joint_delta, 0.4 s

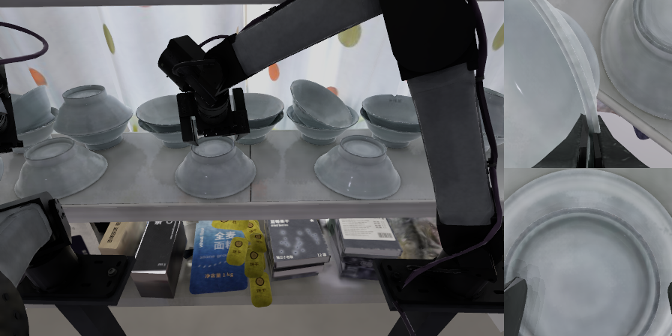R joints 62 118 89 -26 36 37, 304 90 100, 74 15 -65, 21 -98 3, 87. L joints 33 23 26 -31 -14 12, 153 465 163, 59 67 -45, 61 -74 -29, 2. Camera -241 -10 408, 81 3 -59, 3 -100 -1

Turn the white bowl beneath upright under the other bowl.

R500502503510520504500 L736530538438924759498
